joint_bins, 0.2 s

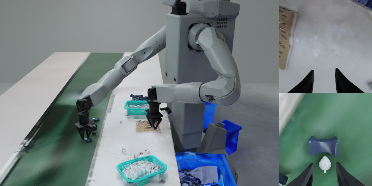R joints -59 1 75 32 26 -15 71, 708 59 14, 0 0 -100, 95 31 0, 34. L joints 37 66 -75 -125 -43 -25 70, 330 196 84, -2 -7 -100, -4 100 -7, 32. Camera 972 1697 886, -33 -88 -34, -94 35 0

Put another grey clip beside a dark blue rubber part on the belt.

128 129 128 126 128 129 127 92 128 128 128 128 128 128 128 89
